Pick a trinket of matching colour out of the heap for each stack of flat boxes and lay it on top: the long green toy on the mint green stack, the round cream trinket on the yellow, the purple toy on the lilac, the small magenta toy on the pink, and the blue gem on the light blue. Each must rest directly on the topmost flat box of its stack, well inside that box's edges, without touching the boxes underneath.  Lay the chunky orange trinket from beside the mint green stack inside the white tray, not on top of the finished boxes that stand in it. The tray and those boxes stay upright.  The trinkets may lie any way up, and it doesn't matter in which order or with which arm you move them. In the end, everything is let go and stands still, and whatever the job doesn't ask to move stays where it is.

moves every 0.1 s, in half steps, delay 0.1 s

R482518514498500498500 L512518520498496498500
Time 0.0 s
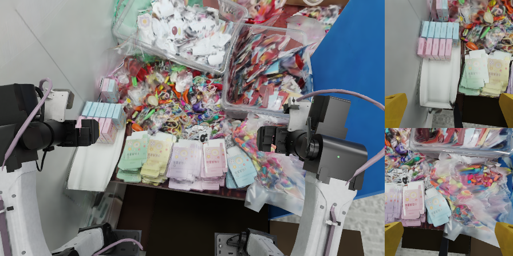C566 R563648311500588548600501498094 L424647315501588548600500499094

R465536528494498499500 L524536538493492495500
R452548536491500498489 L531554553489488494492
R453552538491504498489 L534564556486484493492
R455552538491508496495 L533562554487482495495
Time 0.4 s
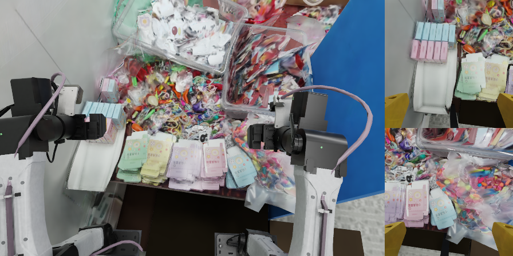C566 R555655316498590544600501504084 L429653323502589545600497501087

R475534526495510497500 L521542534491484496500
R475534526495510497493 L522542536491484496494
R467538531495510497493 L525544544493482495495
R455550540493506495500 L535556554491484494500
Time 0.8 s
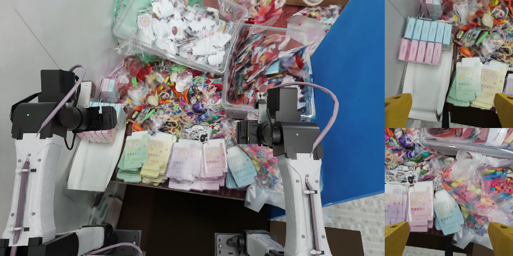C566 R549661320499591541600500504079 L432659329502591541600495507082

R469540529493508497500 L524546538491486496500
R471538528493508497493 L524544536491486496494
R466536533495508497493 L527544543491484498494
R453548540495506495500 L536552556491484496500
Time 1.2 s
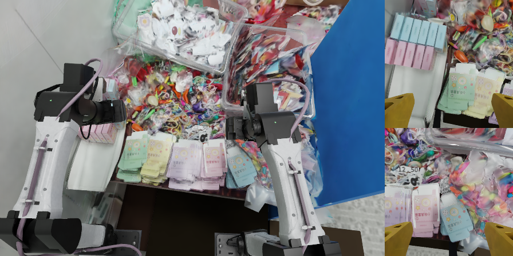C566 R541670326500593536600498504071 L437669336502594535599492514076

R467534529497506496500 L526536546495486497500
R469532529497506496493 L524524550499486496494
R466536533497506496493 L530518557501486496494
R452548544495504495500 L538530568499486496500
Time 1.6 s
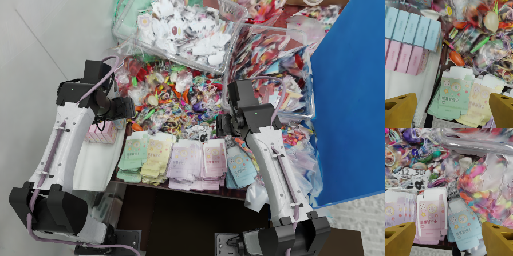C566 R536676330501594533600497504066 L441677342502595530598491519072

R464532534497506496500 L528526549497488496500
R463522540500506498492 L528528549497486496494
R459514549504506499492 L530524559499486496494
R448524557504504497500 L540536567499486494500
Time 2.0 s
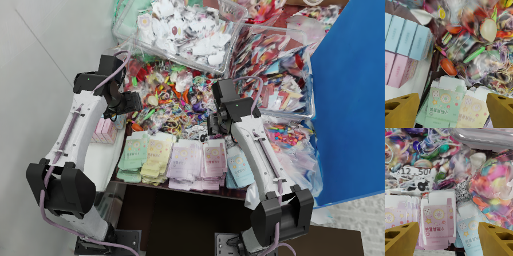C566 R529686333503597526600496505058 L445684350503597526596490525067

R462518542 L530530547497488496500
R462518544504504497493 L532530547497488496494
R460518553504504497493 L536526556499488494494
R449528561 L541538563497486495500
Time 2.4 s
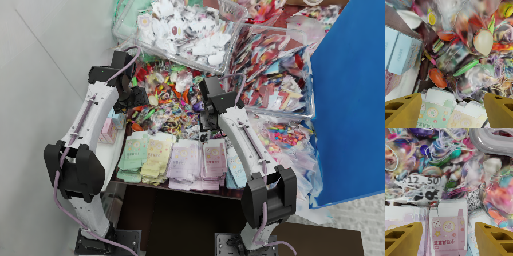C566 R522693340504597523600494506050 L450691360504597523594489532060

R462524544502504498500 L533534542495490495500
R469524547502504498493 L532534538493490495500
R471524561504504499493 L535526542494490493500
R470536565502502498500 L539530553496488493500
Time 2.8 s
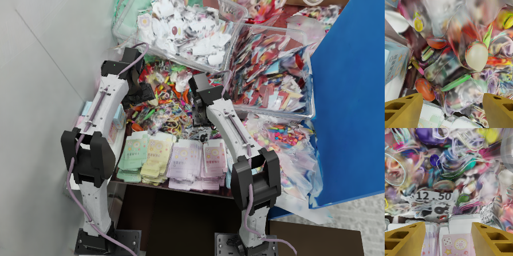C566 R516700347505598520600494506044 L454697367504598518592489537060

R479530545 L533528534497492495500
R482528540499502496494 L528524527497494495493
R482518540502502498494 L525512522499494496493
R480518545502502500500 L524510526501494496500
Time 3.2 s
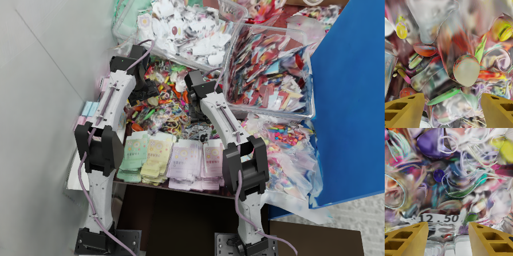C566 R514707353506598517600493507038 L457702371505599516590489541054

R484522534 L524514518
R488516529502502498500 L521514514
R489510525 L518510509
R489506525 L515504505
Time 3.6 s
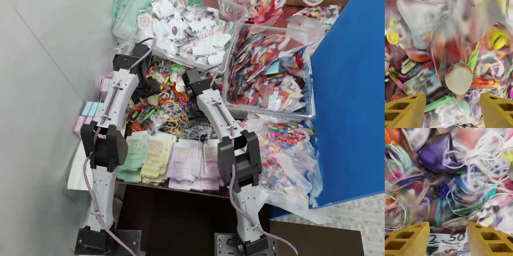C566 R512712356507599515599492507038 L458704374505599516590489543054

R490506522504500499500 L513500504
R490506522 L513500504
R490508522502500500500 L513502504
R490508520 L513504502
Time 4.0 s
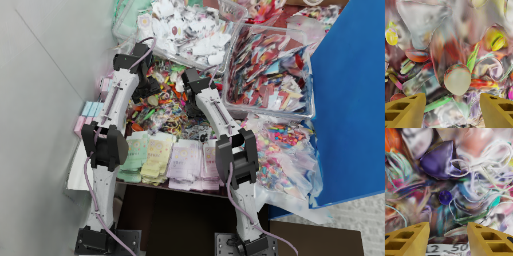C566 R512714358507599515599492507038 L458703374505599516590488543054

R491504518 L512506500
R493498514 L508502500
R494494511
R494492511
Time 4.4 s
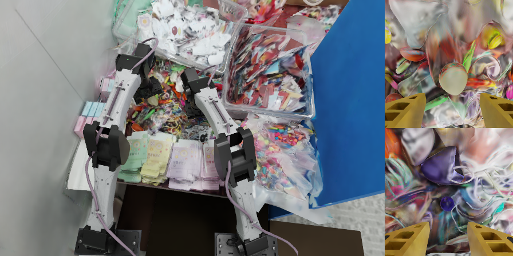C566 R511715359507599514599492507038 L460704374506599516590488543054

R494494511
R494494511
R496496509
R497498505
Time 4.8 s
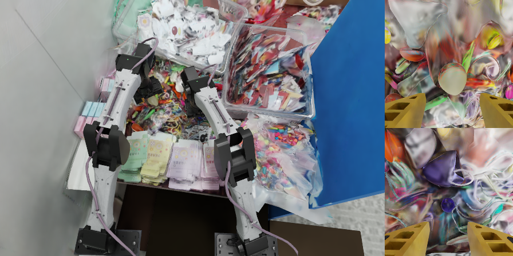C566 R511714360507599515599492507038 L460704374506599516590488543054

hold
hold
hold
hold
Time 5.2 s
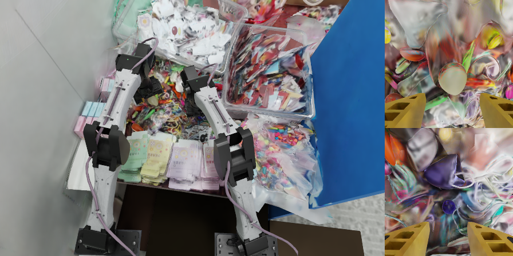C566 R511714361507599516599492507038 L460704374506599516590488543054

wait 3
R505518495498502498495 L504516501498500498500
R507536493495502497495 L508532500496498499500
R510554490493502497500 L511546502494498499500
R514570487491502496500 L511556502494500501500
R515566485491502496500 L508554500494500501500
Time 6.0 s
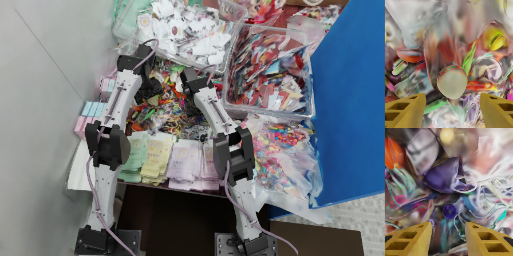C566 R510717361507598516599492507033 L461707375506599515589488544054

R514556489493502497500 L505548497492500502500
R513540491 L503542493492500502500
R513532493 L502536498494500501500
R511520496498500498500 L502522500
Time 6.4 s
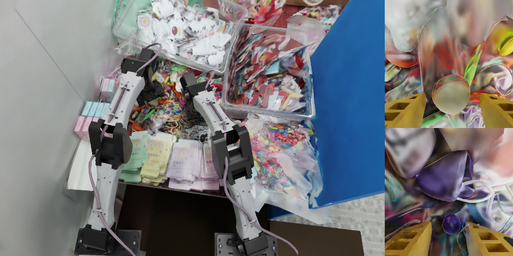C566 R511724361508599515599491507033 L461713375506599513589489544054

R509512502500500500500 L502514502
R508510500 L502510502
R508510498 L502506502
R508510498
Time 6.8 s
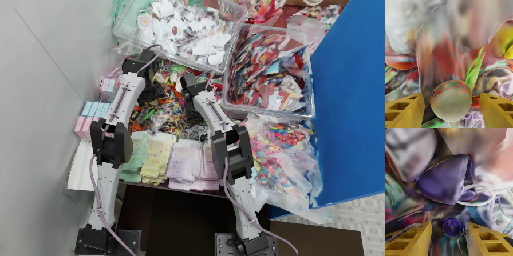C566 R510724361508598516599491507033 L461714375506599512589490544054

R510510498
R510510498498500500495 L502504498500500500495
R508510498498500500495 L502504498500500500495
R507510494498500500494 L502506498500500500494
